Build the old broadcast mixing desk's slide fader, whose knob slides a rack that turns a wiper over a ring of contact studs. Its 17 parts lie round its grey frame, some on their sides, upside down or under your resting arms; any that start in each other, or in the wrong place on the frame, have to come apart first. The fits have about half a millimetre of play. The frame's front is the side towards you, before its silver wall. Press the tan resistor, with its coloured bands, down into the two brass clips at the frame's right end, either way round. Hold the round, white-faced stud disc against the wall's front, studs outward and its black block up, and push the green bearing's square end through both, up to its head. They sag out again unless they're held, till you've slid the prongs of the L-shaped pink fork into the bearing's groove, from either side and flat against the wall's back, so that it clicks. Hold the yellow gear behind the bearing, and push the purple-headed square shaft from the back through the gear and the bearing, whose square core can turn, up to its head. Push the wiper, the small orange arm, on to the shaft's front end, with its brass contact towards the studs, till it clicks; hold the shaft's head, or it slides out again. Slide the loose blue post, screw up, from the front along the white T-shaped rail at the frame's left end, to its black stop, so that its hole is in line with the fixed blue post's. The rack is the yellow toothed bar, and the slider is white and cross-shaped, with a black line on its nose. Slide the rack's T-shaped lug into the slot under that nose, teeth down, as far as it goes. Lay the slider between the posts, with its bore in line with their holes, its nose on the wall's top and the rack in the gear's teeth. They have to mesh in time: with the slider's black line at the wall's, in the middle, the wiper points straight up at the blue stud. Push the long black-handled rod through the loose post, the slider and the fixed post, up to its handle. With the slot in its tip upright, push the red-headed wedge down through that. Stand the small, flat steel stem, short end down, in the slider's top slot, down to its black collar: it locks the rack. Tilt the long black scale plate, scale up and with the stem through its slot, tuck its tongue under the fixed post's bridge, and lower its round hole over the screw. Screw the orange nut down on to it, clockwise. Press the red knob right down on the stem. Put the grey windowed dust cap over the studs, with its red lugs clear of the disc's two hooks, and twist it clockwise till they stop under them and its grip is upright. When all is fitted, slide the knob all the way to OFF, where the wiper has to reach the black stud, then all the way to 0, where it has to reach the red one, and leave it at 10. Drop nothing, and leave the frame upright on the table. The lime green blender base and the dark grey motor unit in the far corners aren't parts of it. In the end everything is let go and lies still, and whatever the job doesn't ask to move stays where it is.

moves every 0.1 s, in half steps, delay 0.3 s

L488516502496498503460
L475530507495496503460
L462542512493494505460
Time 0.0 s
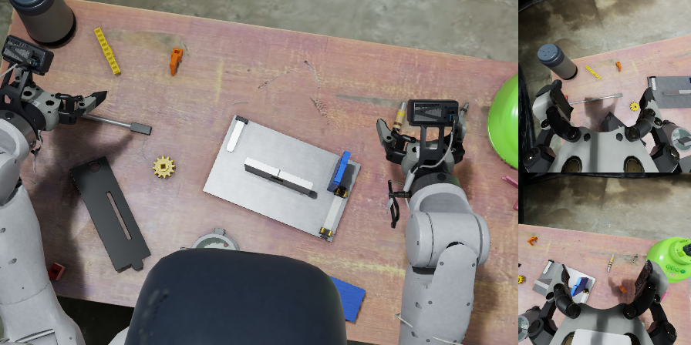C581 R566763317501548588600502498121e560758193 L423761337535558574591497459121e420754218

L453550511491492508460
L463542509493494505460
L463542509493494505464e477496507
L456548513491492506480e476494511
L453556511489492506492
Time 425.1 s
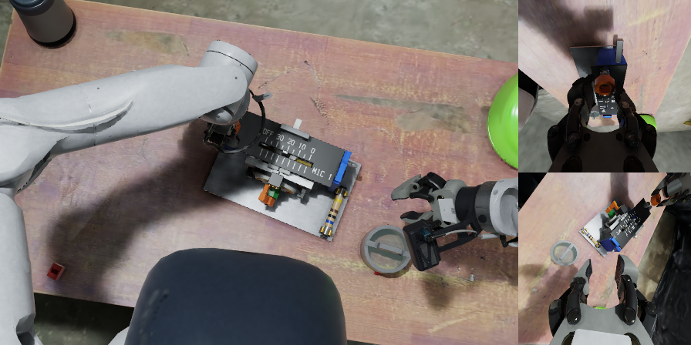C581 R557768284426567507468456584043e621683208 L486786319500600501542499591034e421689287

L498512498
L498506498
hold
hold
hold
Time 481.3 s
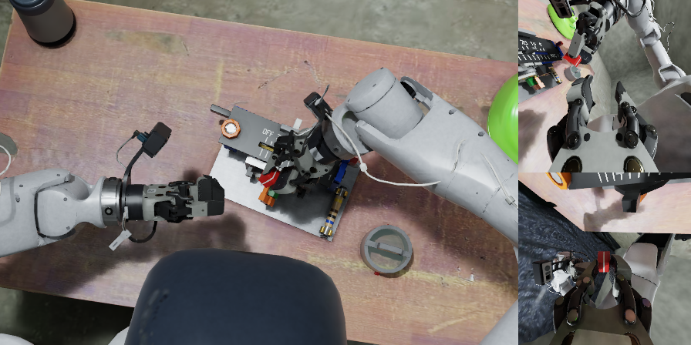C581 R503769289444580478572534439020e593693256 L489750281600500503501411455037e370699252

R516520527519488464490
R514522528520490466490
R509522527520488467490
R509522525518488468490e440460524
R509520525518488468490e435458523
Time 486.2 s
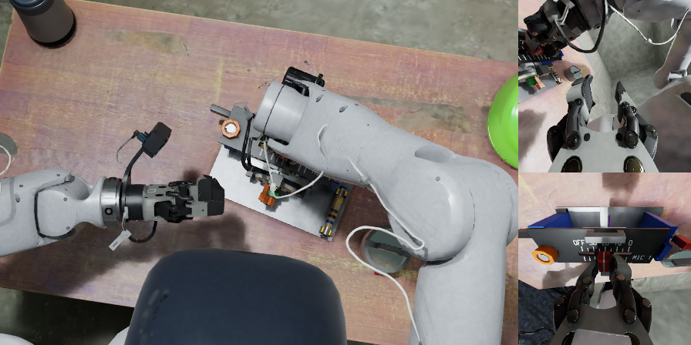C581 R512792303504600506592499462020e552670269 L489750281600500503501411455037e370699252

R500512498e488502500
R502508498e488498500
R502506500
R502506500
R502506498
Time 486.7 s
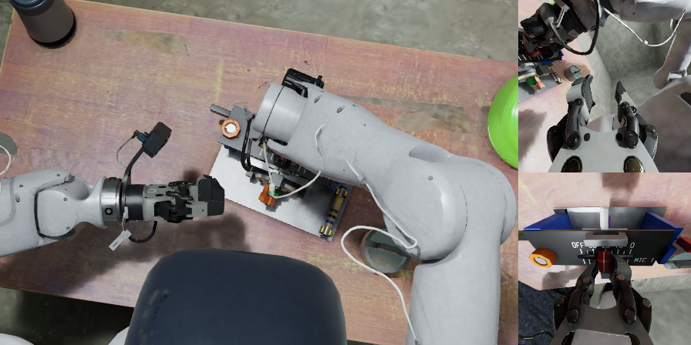C581 R512793303504600506592499461020e551671269 L489750281600500503501411455037e370699252

R502506498
R502506498
R502506498
R502506498
R502506498
R502506498
R502506498
R502506498
R502506498
R502502500
R500500500
R500502500500500500514
R500502500500500500507
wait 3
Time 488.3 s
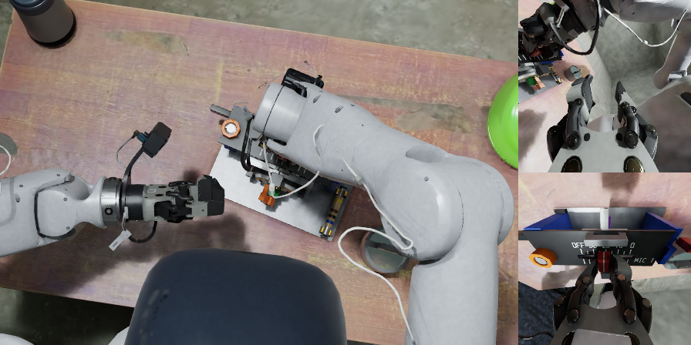C581 R512793304504600506592499461028e550670269 L489750281600500503501411455037e370699252

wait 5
L512510489504504501492
L522518477507510505492
L536528464507518507495
L542534457510522508500
L534528467509516506500
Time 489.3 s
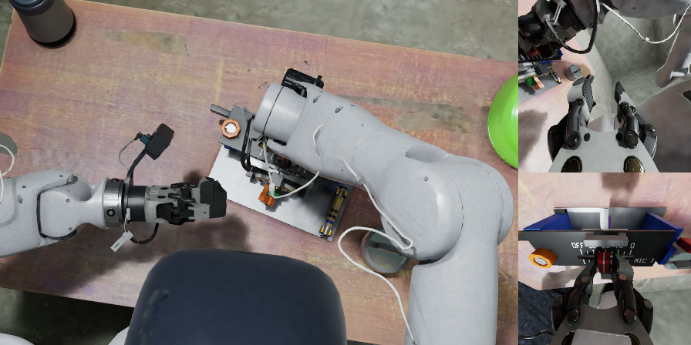C581 R512794304504600506592499461027e550670269 L491752278600501499500412453030e371700253

L533528469511516506500
L540538464514518509500
L539534462512518508500e528530517
L538534464513520506500e530534517
L542540467518520507500
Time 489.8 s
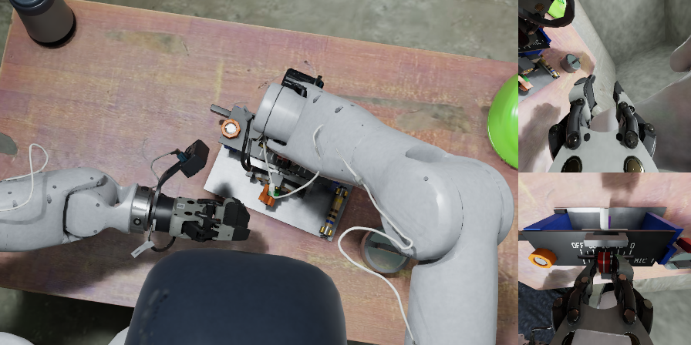C581 R512794304504600506592499461027e550670269 L500759270598508484498417445029e377705259

L536532475513516506500
L538532476517516505500
L544544475524518506500
L535530479515514503500
L536534485517512503500
